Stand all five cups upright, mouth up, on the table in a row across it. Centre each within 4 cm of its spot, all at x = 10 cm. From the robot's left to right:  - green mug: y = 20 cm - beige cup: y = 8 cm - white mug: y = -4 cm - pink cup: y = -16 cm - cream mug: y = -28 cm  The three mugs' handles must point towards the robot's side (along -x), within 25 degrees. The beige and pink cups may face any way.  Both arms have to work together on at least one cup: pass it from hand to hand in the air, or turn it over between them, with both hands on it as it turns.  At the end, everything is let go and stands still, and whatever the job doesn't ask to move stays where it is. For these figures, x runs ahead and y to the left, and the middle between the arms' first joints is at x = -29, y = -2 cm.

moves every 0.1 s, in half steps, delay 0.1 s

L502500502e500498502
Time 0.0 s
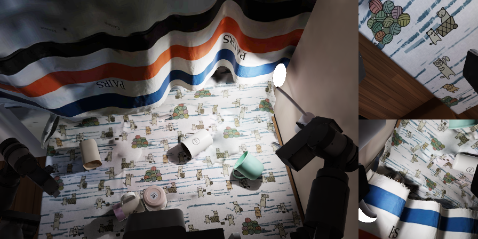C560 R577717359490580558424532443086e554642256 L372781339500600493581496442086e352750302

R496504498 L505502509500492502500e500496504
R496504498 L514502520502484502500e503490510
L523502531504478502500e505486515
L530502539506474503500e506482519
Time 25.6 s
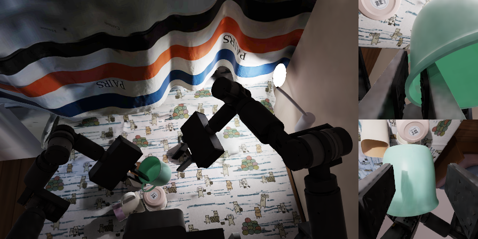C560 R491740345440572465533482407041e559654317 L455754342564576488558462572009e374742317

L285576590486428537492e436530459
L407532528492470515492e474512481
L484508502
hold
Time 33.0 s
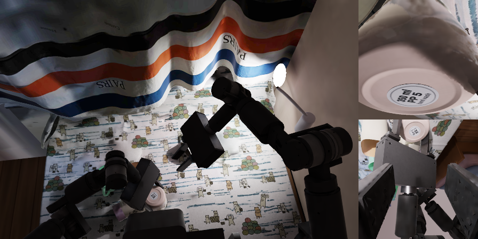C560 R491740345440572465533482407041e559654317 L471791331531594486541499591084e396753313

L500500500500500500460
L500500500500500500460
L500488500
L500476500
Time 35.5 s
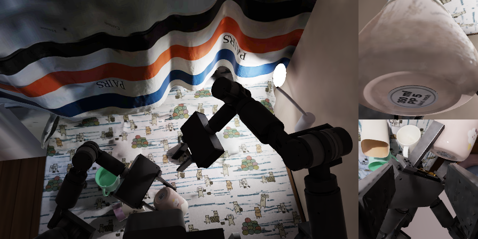C560 R491740345440572465533482407041e559654317 L484758322586531460542498591084e395767299

L458424558480464425490e495556417
L436440570485458436490e499548417
L424458571489458447490e500536428
L421476560490462459490e500526438
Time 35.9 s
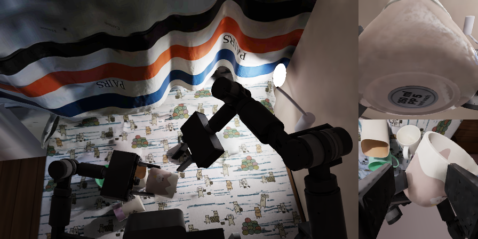C560 R491740345440572465533482407041e559654317 L471744337597480487512494599084e394778283

L433488545493470471490e501518452
L461496526498482484490e501510472
L485500508499494494490e499504488
hold
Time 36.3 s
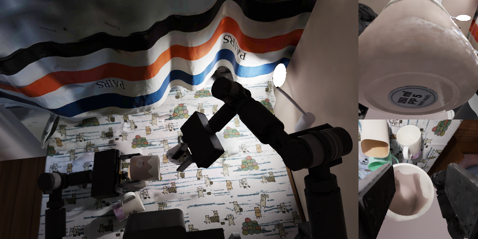C560 R491740345440572465533482407041e559654317 L462743343594466502496497600084e394781276

hold
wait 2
R496504504492506503500e501508510
R479510510471520509500e500530534
R464518518450536513500e502556557
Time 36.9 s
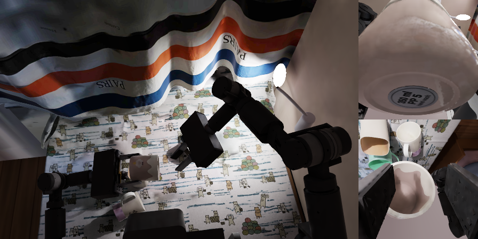C560 R487741346433563461524469408041e559660322 L462743343594466502496497600084e394781276

R461524530438544518500e505574565
R466528539436542517500e505584565
R476526536444534514500e505576551
R486518523465522510500e503550528
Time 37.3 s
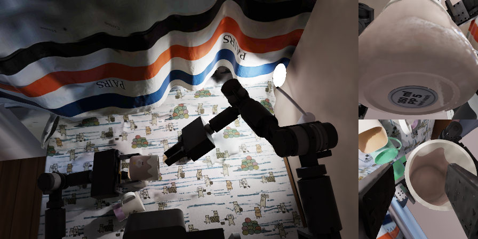C560 R481746353416538461505434425041e560672332 L462743343594466502496497600084e394781276

R495508510488508503500e501518510
hold
hold
hold
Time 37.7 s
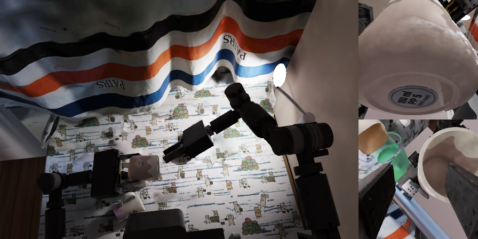C560 R481747354415536462504432427041e560676334 L462743343594466502496497600084e393781276

hold
R490500497
R479502492
R475506489 Le472502497
R477510490 Le466502496
R477510490
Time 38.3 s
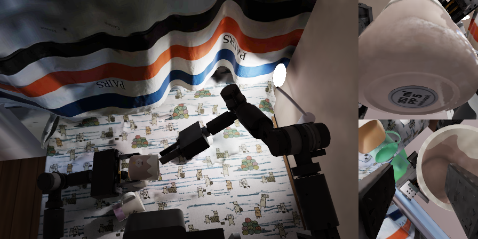C560 R476748352415536462504432427041e558676334 L461743343594466503496497600084e391781276

R477510490
R477510490
R477510490 Le476500498
R485506492 Le472500499
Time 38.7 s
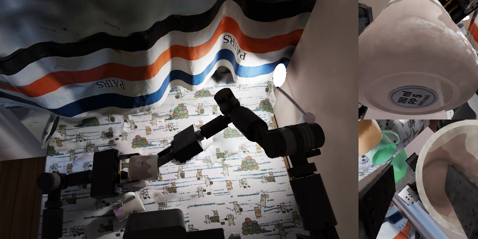C560 R471750350415536462503432427041e556677333 L461742343594466503496496600084e389781275

R490504495
R492504497e508504505
R494502497500500500460e510502505
R500500500500500500460
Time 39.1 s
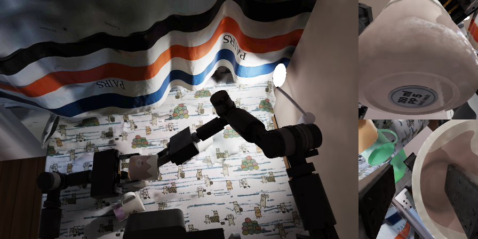C560 R469750350415536462504432427015e555678333 L461743343594466503496497600084e386781275

R500500500500500500485
R500500498500500502491
R500500500500500500491
R500500500500500500491
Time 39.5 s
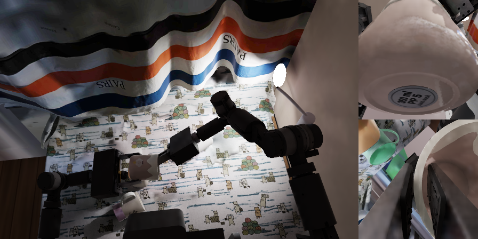C560 R469751350415536463504433426010e556678334 L462743344594466503496498600084e386781275

L500500500500500500514
hold
hold
R500500498500500500493
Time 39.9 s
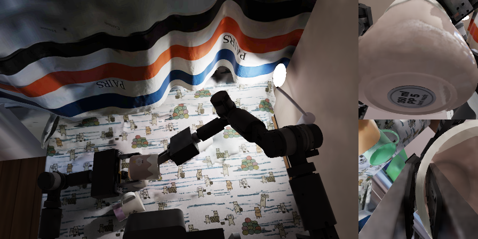C560 R470751350415536462504433426008e556678334 L462743343594466503496497600086e386781275

R500500498500500500493
R500500500500500500493
R508496501 L492504499
R516494502 L484506498
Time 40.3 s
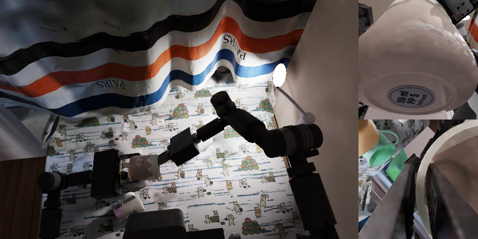C560 R470751349415536462504432427008e556677334 L461743343594466503496497600086e385781275

R518494502 L482506500e478498498
R516494500 L484506500e478498498
R514494499 L486506501
R514494501 L488504499
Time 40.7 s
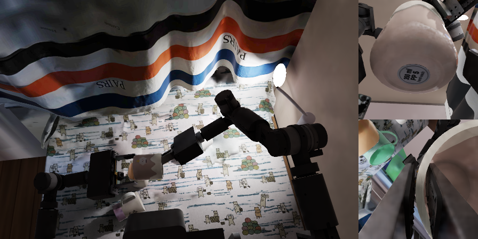C560 R473749350414535462504432427008e558676334 L457744343594466503496497600086e383781275

R512496501 L488502499
R506498501 L492502499
R504488500 L494492499
R506476501 L494482501
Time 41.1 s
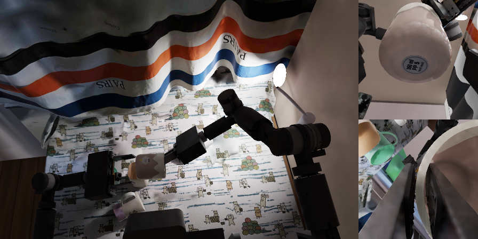C560 R475748350414536462504432427008e559674333 L456744343594466503496497600086e381781275

R506480501 L496484502
R504484500 L496486500500498500460
R504482500 L496484500500498502460
R504490500 L498492500500500502479
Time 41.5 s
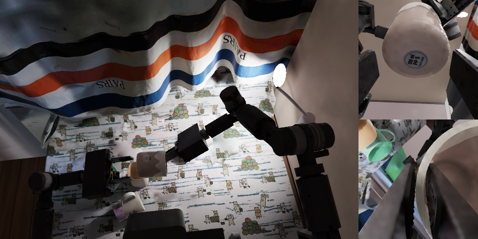C560 R476744350414536463504432427008e560672332 L454740343594466503496497600046e381780275

L498500500500500500494
hold
hold
hold
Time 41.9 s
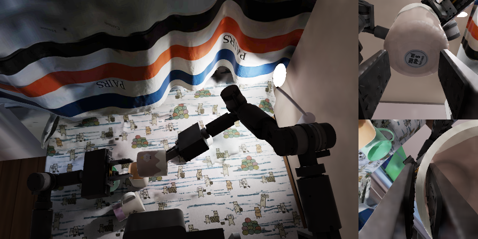C560 R477743350414536462504432427008e560671332 L454740343594466503496497600041e380780275

Re498500500
R502504498496500496493e498500500
R504510498491502491493e498500500
R506514499489504489493e496500500
R508518497485506486493e496500498
R511522495482508484493e494500497
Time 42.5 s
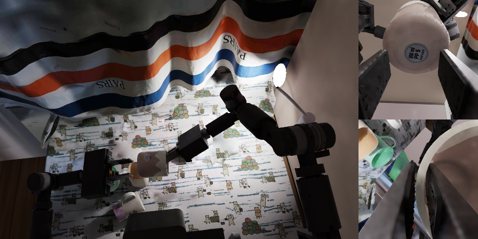C560 R478746349416539462496426433008e560671332 L454740343594466503496497600041e380780275

R513526495482508480493e494500497
R516528498478510476493e494500497
R518530498476512475493e492500497
R521532496477514473493e490500497
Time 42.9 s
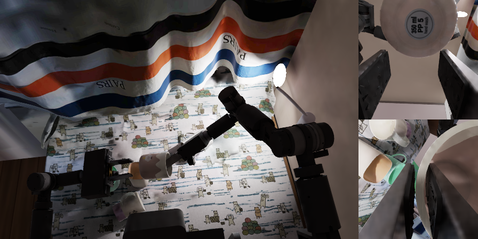C560 R481752348421546461477417448008e558672331 L454740343594466503496497600041e380780275

R523532496475516471493e490498495
R524534499473518469493e490500497
R526536499473520467493e490502497
R528536499473520467493e490500495
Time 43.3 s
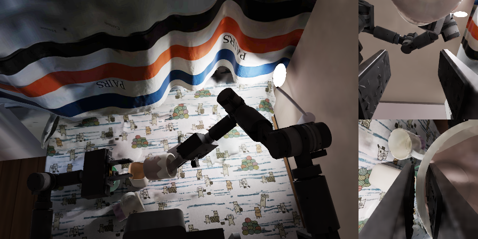C560 R487759348427556461451417471008e556672330 L454740343594466503496497600041e380780275

R530534499473522467493e490502497
R532534501475524465493e490498495
R532534501475526465493e490500495
R534532502477526465493e488500495
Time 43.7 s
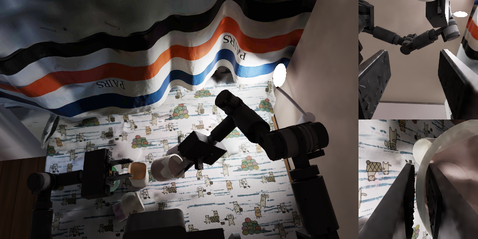C560 R494767348436566461428431500008e554672329 L454740343594466503496497600041e380780275

R536530504479526466493e488500495
R534528504479528468493e490500495
R534526504481528468493e490500495
R536524506483528468493e490500495
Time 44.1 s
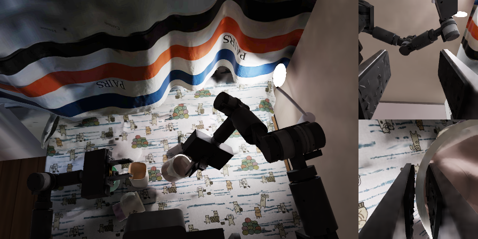C560 R502773349446575462416454527008e552672328 L454740343594466503496497600041e380780275

R533522508485528470493e490500495
R531520507487528472493e492500495
R532518505489526475493e492500495
R530516505491524475493e492500495
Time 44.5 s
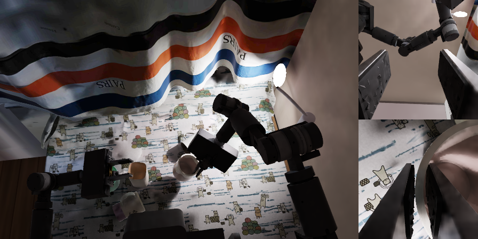C560 R509778350455582464417477550008e550672327 L454740343594466503496497600041e380780275

R527514507492524477493e494500495
R523512506494522481493e494500497
R521510506494518483493e494502497
R517508506495514485493e496502500
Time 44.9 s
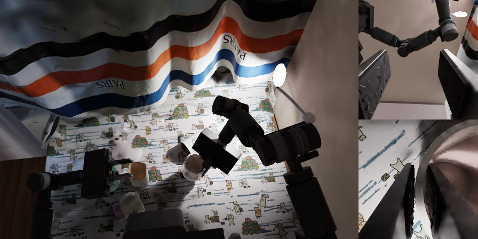C560 R514781352463586466424493565008e549672326 L454740343594466503496497600041e380780275

R514506503497512490493e496500498
R510504503497508494493e498500500
R506502503498504496493e498500500
Re498498498
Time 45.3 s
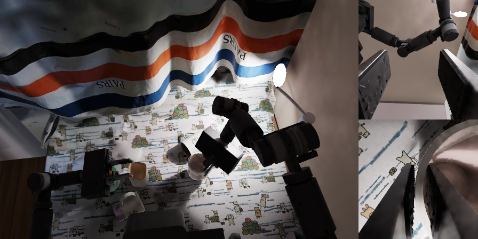C560 R517782352466588466428498569008e548672326 L454740343594466503496497600041e380780275

hold
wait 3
R502512500502502500493
R504524502
R506526505502500498493
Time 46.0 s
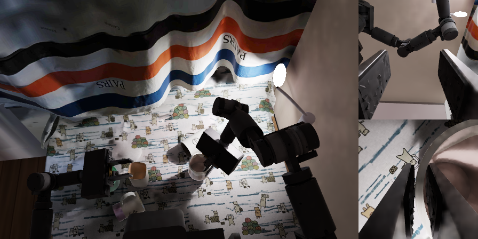C560 R517784352466588467429499570008e548673327 L454740343594466503496497600041e380780275

R506524503
R502518500
R500512500e509500507
R500506500502500500533e510496505
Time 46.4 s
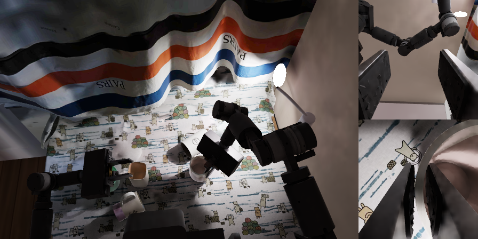C560 R518788353467589468428498570008e548675328 L454740343594466503496497600041e380780275

R500502500502500500533
R500500500500500500517
hold
hold
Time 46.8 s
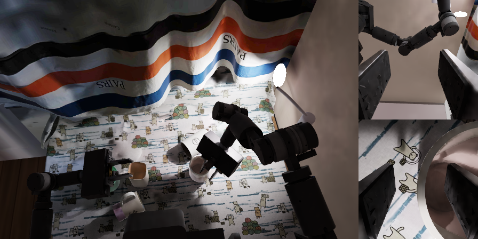C560 R518789353467589469429498570040e549674328 L454740343594466503496497600041e380780275

hold
R504490504
R507478509
R509476509
R509476509
R509476509
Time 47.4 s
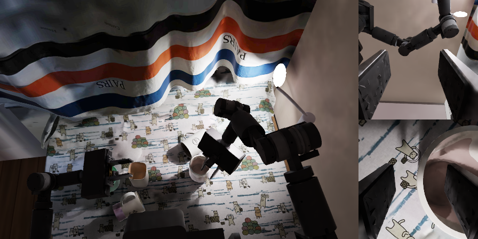C560 R519784354466589468429498570040e550673328 L454740343594466503496497600041e380780275

R509476509
R509476509
R511476509
R507484507
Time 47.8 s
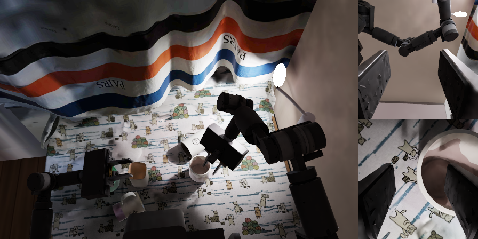C560 R521779356466589468428498570040e552671327 L454740343594466503496497600041e380780275

R506486505
R506482505
R504490504
hold
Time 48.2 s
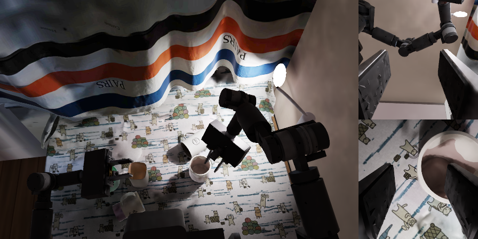C560 R522776357466589468428498570040e553670327 L454740343594466503496497600041e380780275

hold
hold
R454512461490498519500e507510511
R370518394470500553500e519532532
R363506391466504557500e522538537
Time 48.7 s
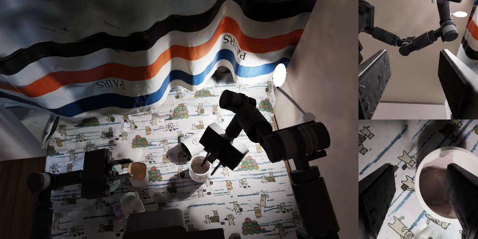C560 R509778346451577459429491570040e554671329 L454740343594466503496497600041e380780275

R437498451483502526500e512522519
R489500493
hold
hold
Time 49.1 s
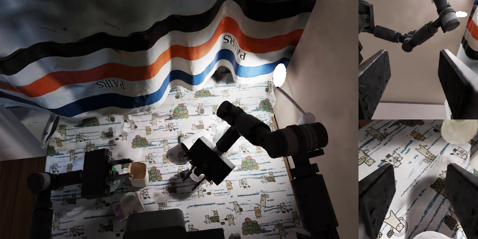C560 R501778340442567455431488571040e556676333 L454740343594466503496497600041e380780275

hold
R481508492497502506500e500508504
R429530470494510521500e498538518
R377552449488520535500e497570532
R358560437482530536500e496596536
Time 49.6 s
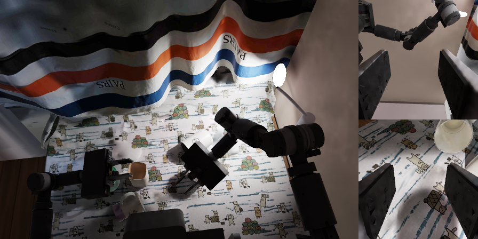C560 R486784335429556457439481577040e556684336 L454740343594466503496497600041e380780275

R370558438481536530500e499600530
R403550450482534518500e500588520
R445532466485522507500e501558510
R481512488494508501500e500520504
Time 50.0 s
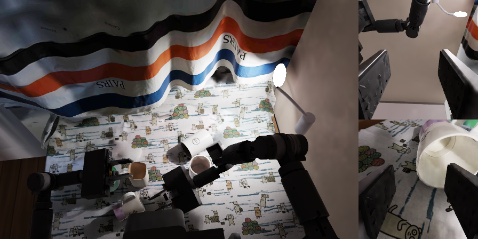C560 R465794324414540469460484590040e556700341 L454740343594466503496497600041e380780275

R496502498
hold
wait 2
R490506497
R483510494500502502500
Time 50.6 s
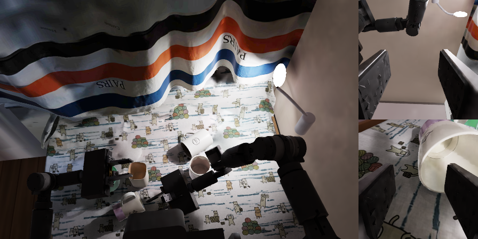C560 R464795324413539470461484591040e555702341 L454740343594466503496497600041e380780275

R479512492
R477512492
R475510491
R475510491
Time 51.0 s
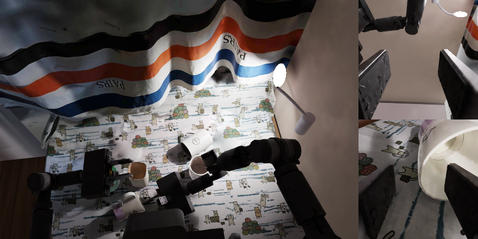C560 R459797322413538470462483591040e553706340 L454740343594466503496497600041e380780275

R477510492e500520502
R477510492e502522502
R485508494
R492506495
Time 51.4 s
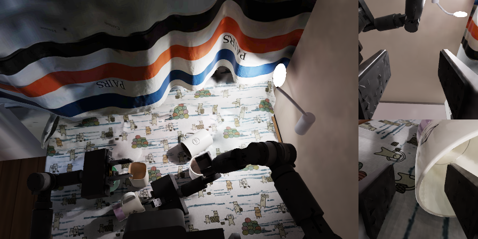C560 R454799321412538470462483591040e552709340 L454740343594466503496497600041e380780275

R496502498500500500460
R498500498500500500460
R500500500498500500486
R500500500498500500494
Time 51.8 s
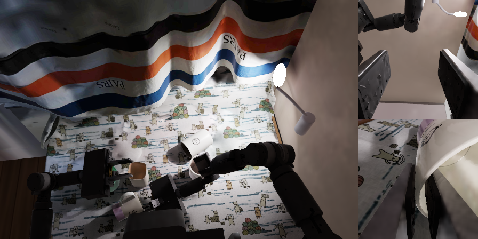C560 R453799320412538470462484591007e551709340 L454740343594466503496497600041e380780275

R500500500500500500495
R500502500500500500495
R500490500
R502476498
R502472500
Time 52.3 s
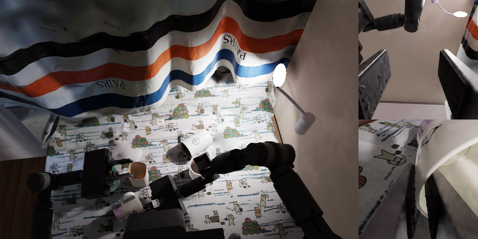C560 R454797320413538470462484591007e552708340 L454740343594466503496497600041e380780275

R500472502e517480508
R500474502e519482508
R500472502
R500472500
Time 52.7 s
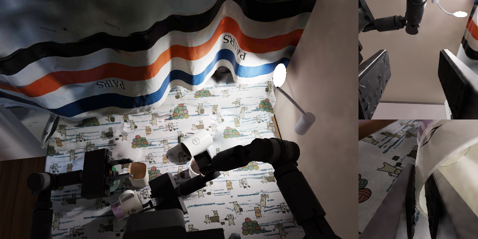C560 R454790320413538470462484591007e554703341 L454740343594466503496497600041e380780275

R500472500
R500482500
R500494502
Re510502505
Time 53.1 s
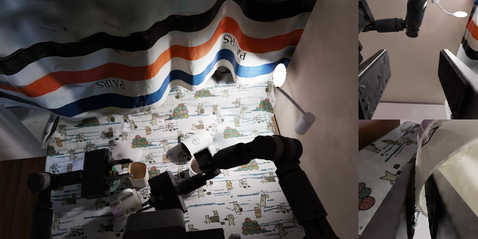C560 R454787320413538470462484591007e555700341 L454740343594466503496497600041e380780275

Re510504505
hold
hold
hold
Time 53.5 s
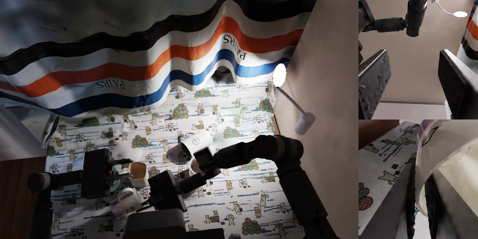C560 R454787320412538470462484591007e556699341 L454740343594466503496497600041e380780275

R504500498504498498495e498494498
R516502498512492497495e498482496
R532506499523488496495e499470494
R548510501531482495495e499458490
R564510507539478494495e499446486
